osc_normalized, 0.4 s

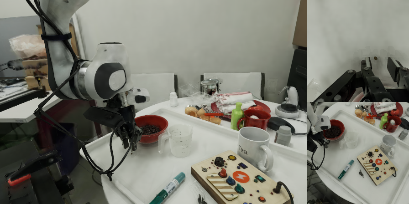R 435 109 38, 2 0 -100, -18 98 -1, 33. Camera 159 -362 425, 60 70 -39, 74 -67 -8

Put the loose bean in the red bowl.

[-0.002, 0.000, -0.002, 0.000, 0.000, 0.000, 0.26]
